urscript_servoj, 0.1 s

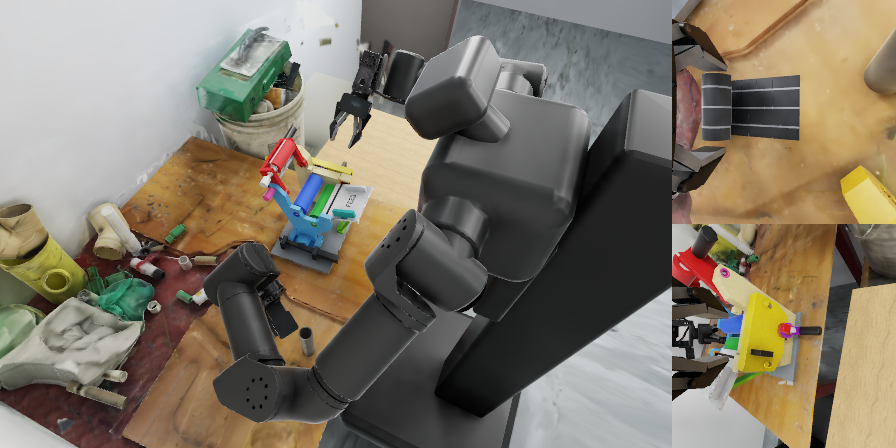R joints 3 -48 -3 -130 -175 -25 -85, 353 -222 234, 10 63 -77, -98 -7 -18, 45. L joints -35 50 -51 -102 -90 -70 -38, 372 217 33, 21 -11 -97, 47 88 0, 84. Camera -1 540 1028, 25 -52 -82, -90 -44 0
servoj([0.0491, -0.8322, -0.0591, -2.2610, -3.0614, -0.4363, -1.4885]) # right
rq_move(148) # right
servoj([-0.6166, 0.8685, -0.8890, -1.7762, -1.5683, -1.2141, -0.6566]) # left
rq_move(54) # left

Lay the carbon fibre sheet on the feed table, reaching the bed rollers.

rq_move(149) # right
servoj([-0.6175, 0.8641, -0.8892, -1.7718, -1.5687, -1.2139, -0.6557]) # left
rq_move(68) # left
